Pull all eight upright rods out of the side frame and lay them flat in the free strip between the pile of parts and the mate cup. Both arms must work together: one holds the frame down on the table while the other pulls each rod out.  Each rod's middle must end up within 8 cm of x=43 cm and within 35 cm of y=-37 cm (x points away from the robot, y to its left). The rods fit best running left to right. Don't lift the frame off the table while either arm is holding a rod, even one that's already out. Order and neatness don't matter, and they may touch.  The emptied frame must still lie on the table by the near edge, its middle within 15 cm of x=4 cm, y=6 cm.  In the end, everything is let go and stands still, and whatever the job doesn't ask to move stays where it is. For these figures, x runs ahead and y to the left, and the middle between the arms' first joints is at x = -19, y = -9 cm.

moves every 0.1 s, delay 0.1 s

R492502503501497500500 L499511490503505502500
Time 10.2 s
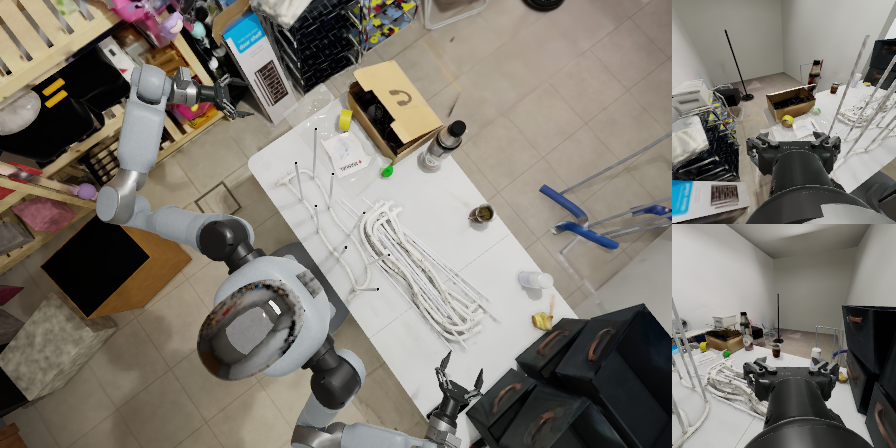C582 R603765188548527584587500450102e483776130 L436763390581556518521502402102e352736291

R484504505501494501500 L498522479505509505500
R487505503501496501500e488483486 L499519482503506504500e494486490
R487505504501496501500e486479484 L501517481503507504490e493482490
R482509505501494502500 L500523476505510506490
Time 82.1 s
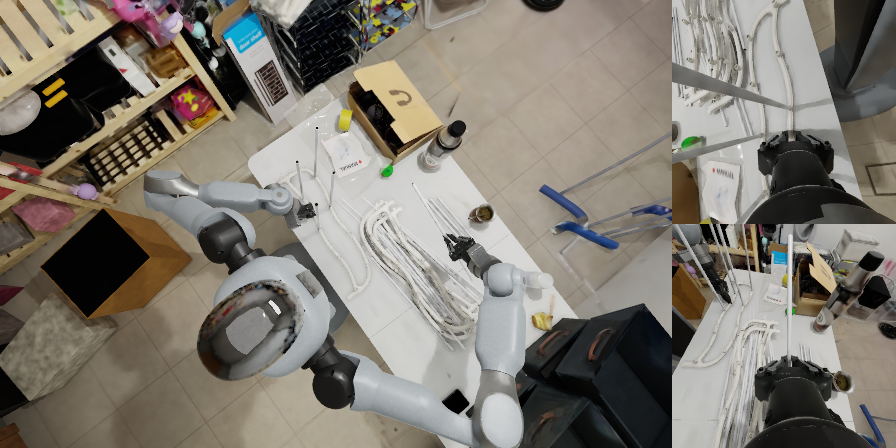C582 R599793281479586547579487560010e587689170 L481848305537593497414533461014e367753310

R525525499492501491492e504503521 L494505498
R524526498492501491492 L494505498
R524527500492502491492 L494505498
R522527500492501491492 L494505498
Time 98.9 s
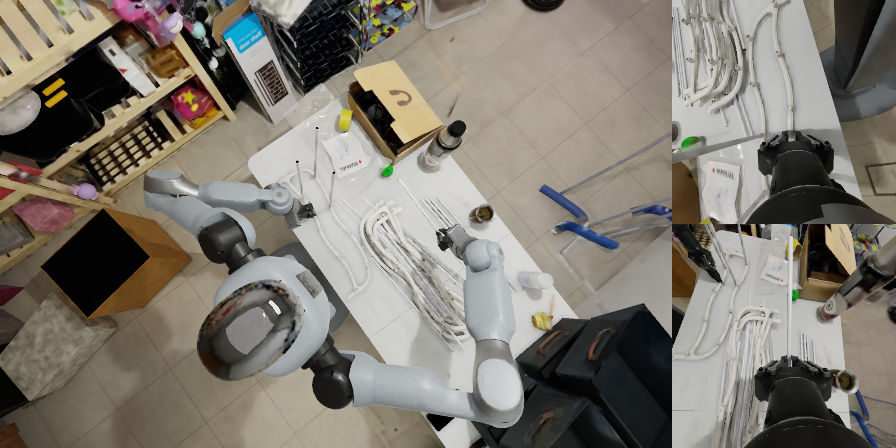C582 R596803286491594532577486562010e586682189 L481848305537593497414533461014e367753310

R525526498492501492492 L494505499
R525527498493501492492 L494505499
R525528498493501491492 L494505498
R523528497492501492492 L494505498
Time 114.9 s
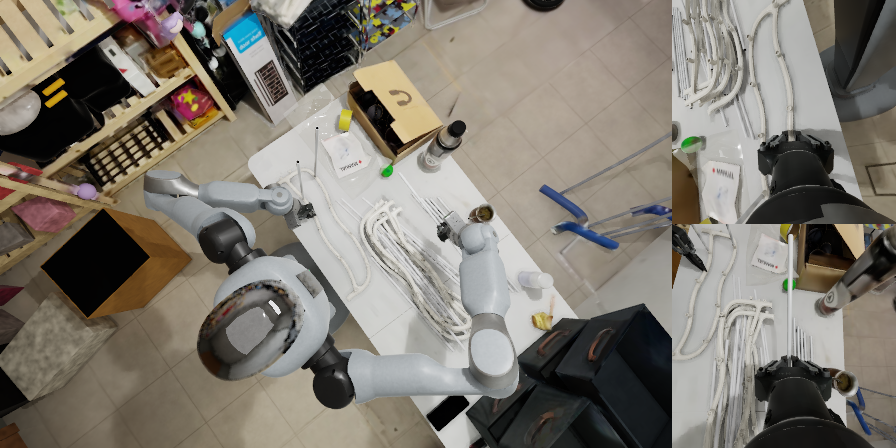C582 R599811292497597525577487562010e586684203 L481848305537593497414533461014e367753310

R520528497493501491492 L494505499
R519529495493501492492 L494505499
R518531495492501492492 L494505499
R517530497492500492492 L494505499
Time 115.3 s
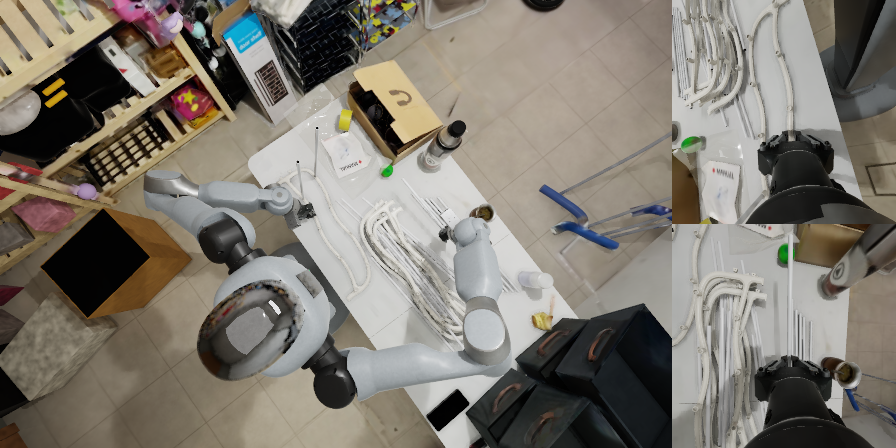C582 R607823290509599514576484563010e585690212 L481848305537593497414533461014e367753310

R515531497496500495492 L494505499
R515531497 L494505499
R513530495 L494505499
R509518498 L494505499
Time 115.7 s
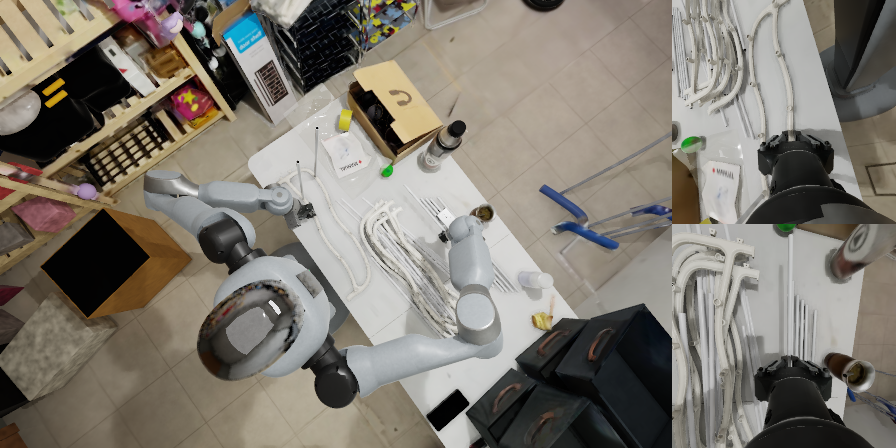C582 R612835288513599510576484563010e585697218 L481848305537593497414533461014e367753310

R506515500 L494505499
R506515501 L494505499
R504516499 L494505499
R504512499 L494505499
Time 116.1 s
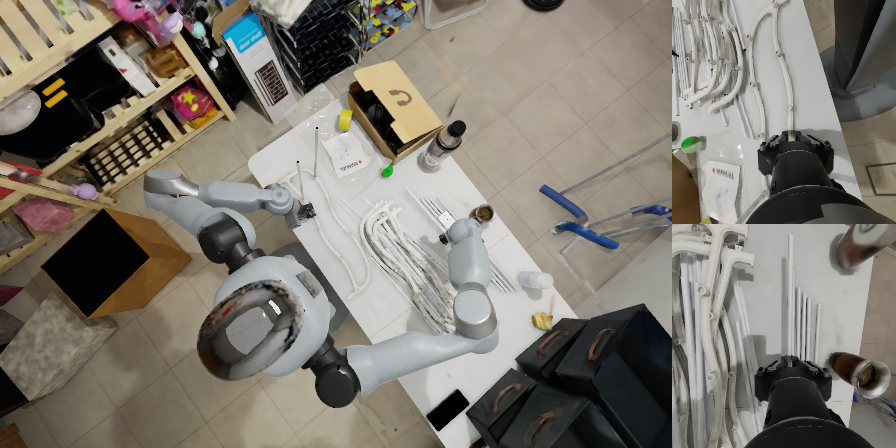C582 R614841287513599510576484563010e585703219 L481848305537593497414533461014e367753310

R504509501 L494505499
R503507501 L494505499
R503506501 L494505499
R503505501 L494505499
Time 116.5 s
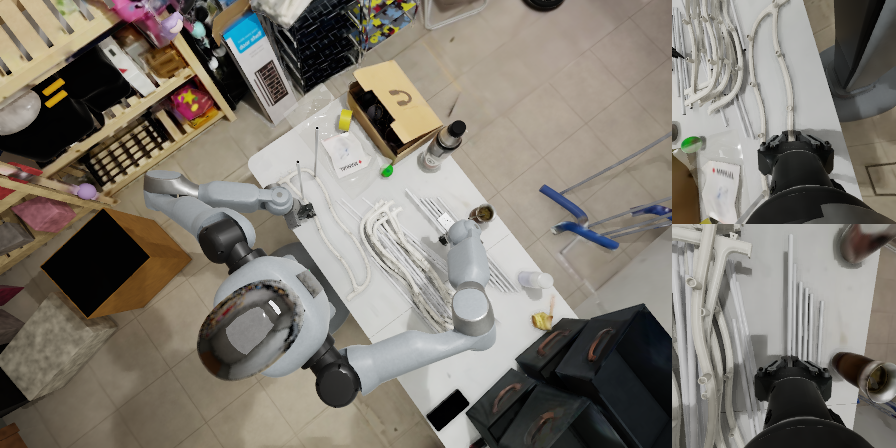C582 R615845287513599510576484563010e585706220 L481848305537593497414533461014e367753310

R503505501 L494505499
R502505501 L494505499
R502505501 L494505499
R501503502 L494505499
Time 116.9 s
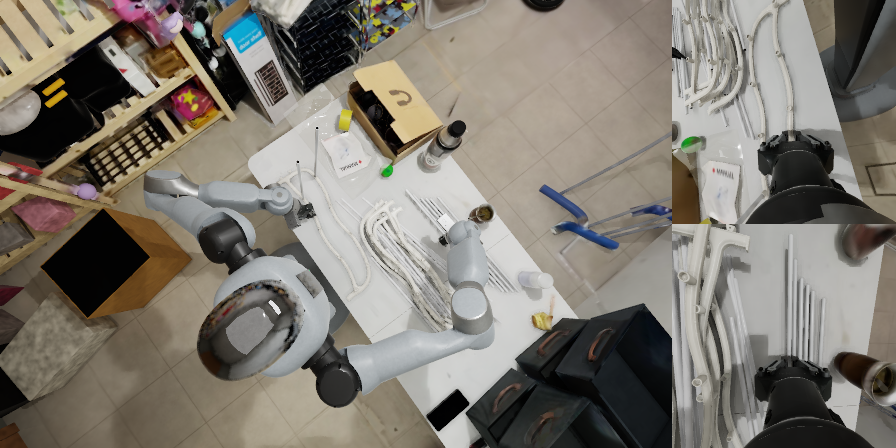C582 R615847286513599510576484563010e585707220 L481848305537593497414533461014e367753310

R501500502500499500514 L494505499
R501499502500499500510 L494505499
R502499501500500500507 L494505499
L494505499
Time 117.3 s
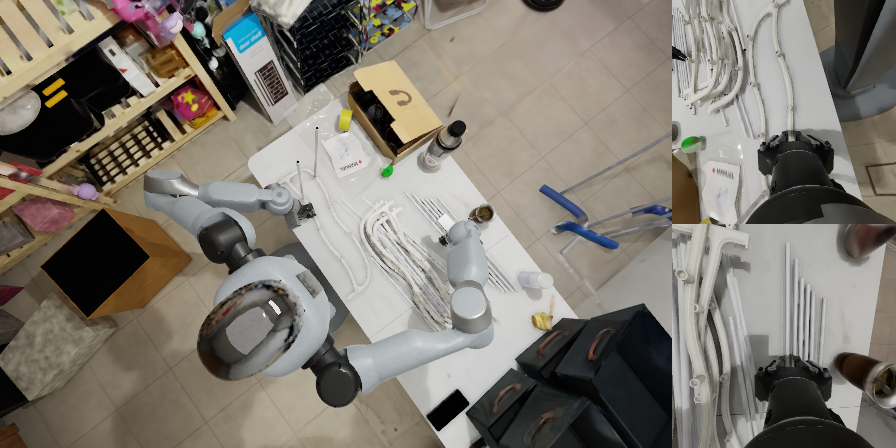C582 R615847286512599510576484563019e585708220 L481848305537593497414533461014e367753310

L494505499
L494505499
L494505499
L494505499
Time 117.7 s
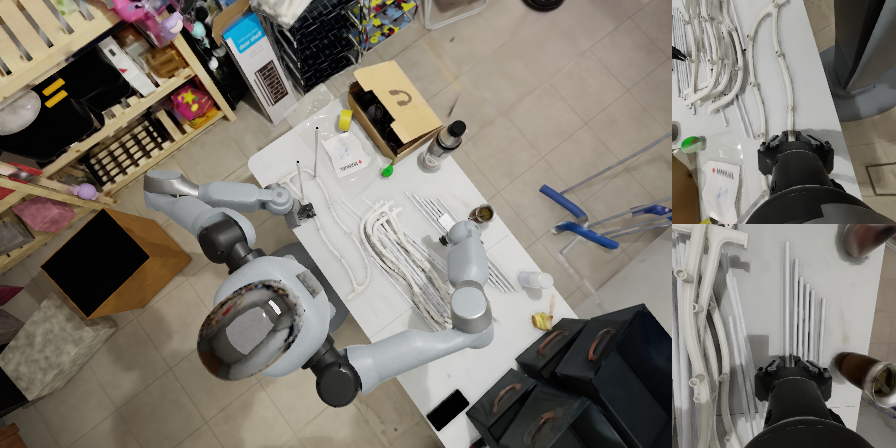C582 R616847287512599510576484563019e586706218 L481848305537593497414533461014e367753310

L494505499
L494505499
L494505499
L494505499
L494505499
L494505499
L494505499
L494505499
L494505499
L494505499
L494505499
L494505499
R496483499502499503500 L494505499
R491465498505498506500 L494505499
R483453501509498509500 L494505499
R470452504510498512500 L494505499
R458459508511497514500 L494505499
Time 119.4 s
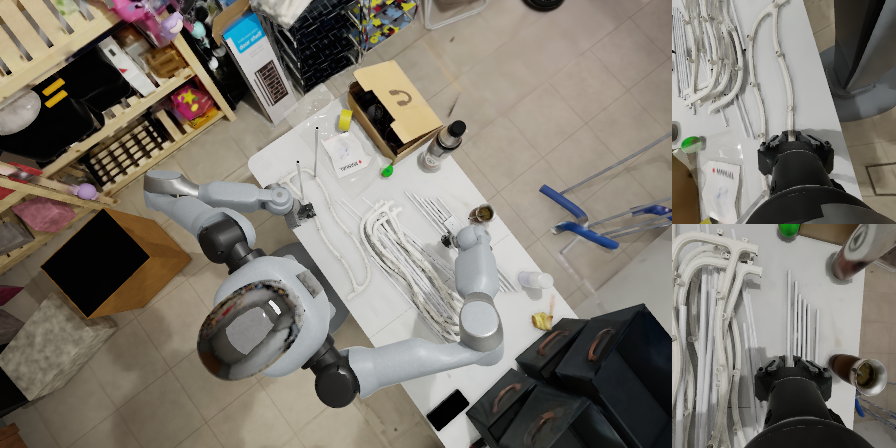C582 R608832287499598520576487564019e588698209 L481848305537593497414533461014e367753310

R453465511511497515500e506492464 L494505499
R450468510511497515500e505498466 L494505499
R451467512512497514500 L494505499
R450467512511497514507 L494505499
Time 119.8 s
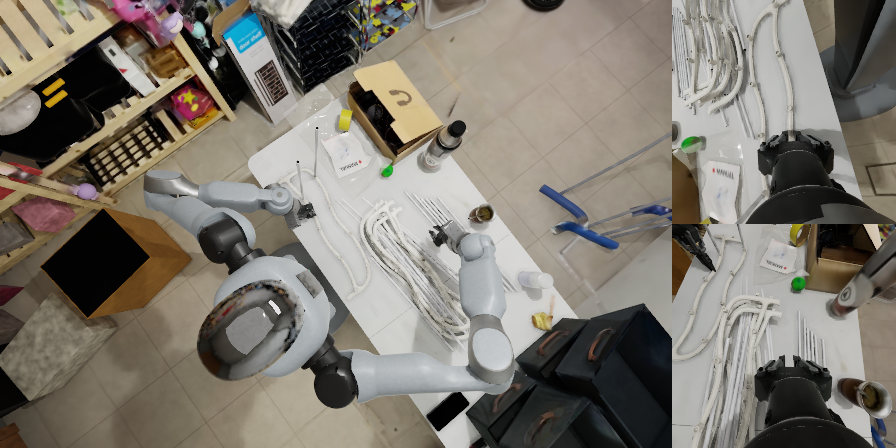C582 R589818292478591535575492566019e590695196 L481848305537593497414533461014e367753310

R450468511511496514507 L494505499
R451468511511496514510 L494505499
R452468511511497515506 L494505499
R451468511511497515508 L494505499
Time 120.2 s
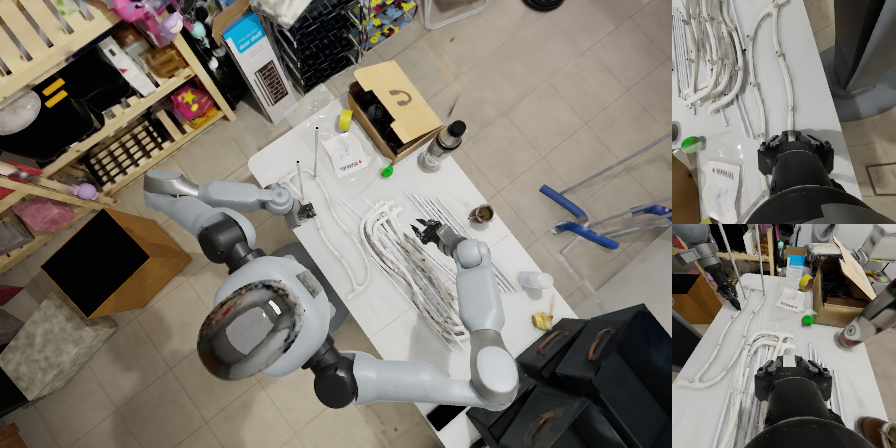C582 R568805297458578547572497569029e590696188 L481848305537593497414533461014e367753310

R451469510511497514506 L494505499
R451469510511497514508e502516485 L494505499
R451469510511497514505e502518488 L494505499
R457476508509497512506 L494505499
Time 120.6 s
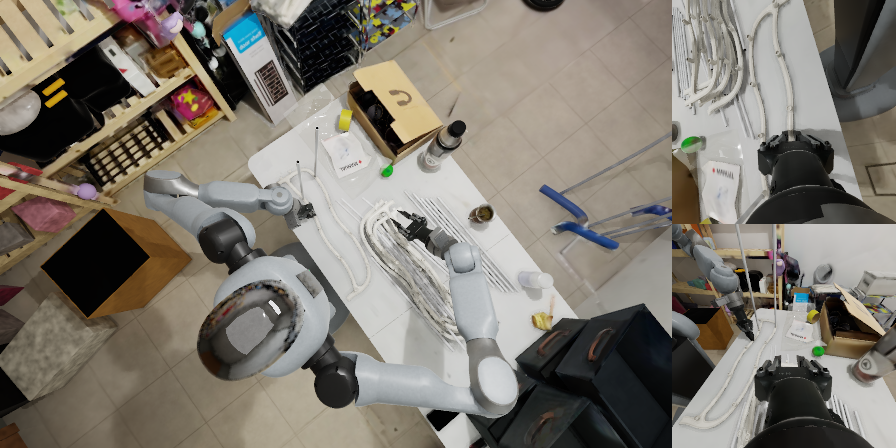C582 R549792301442559556570500572037e591700183 L481848305537593497414533461014e367753310

R463482508507497510500 L494505499
R468486507506498509500 L494505499
R467491507507498509500 L494505499
R464494507507498509500 L494505499
